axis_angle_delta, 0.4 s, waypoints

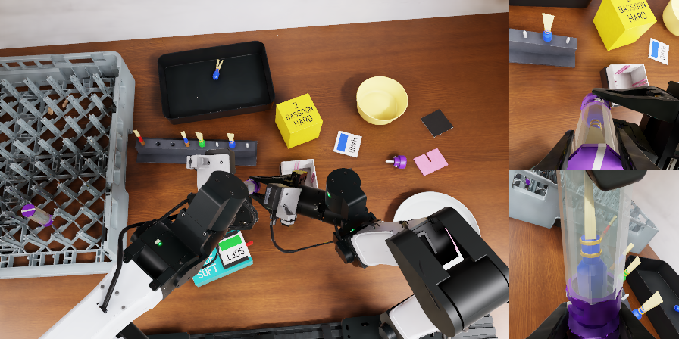R 289 -1 130, 41 89 -17, 82 -28 50, 29. L 259 32 200, 61 -33 -72, -12 -94 32, 26. Camera 21 11 915, 36 -2 -93, -8 -100 -1

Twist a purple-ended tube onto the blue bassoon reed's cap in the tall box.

right position: 0.0 0.0 0.0; rotation: 0.07 0.99 0.14 0.2; gripper: 0.0
left position: 0.3 -0.2 -0.7; rotation: 0.28 0.39 -0.88 0.2; gripper: 0.0
